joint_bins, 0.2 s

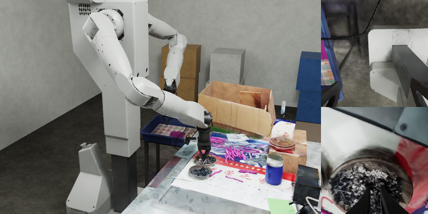R joints -53 -34 94 78 62 43 48, 528 -111 34, 2 -1 -100, -27 96 -2, 13. L joints 43 61 -105 -121 120 11 -59, 224 201 72, -2 0 -100, -1 -100 0, 89. Torso joints -159. Base. Camera 882 -1674 888, -34 88 -34, 93 36 0

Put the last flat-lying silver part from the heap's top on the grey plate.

129 129 128 127 129 128 127 38 128 128 128 128 128 128 128 252 128 128 128 128
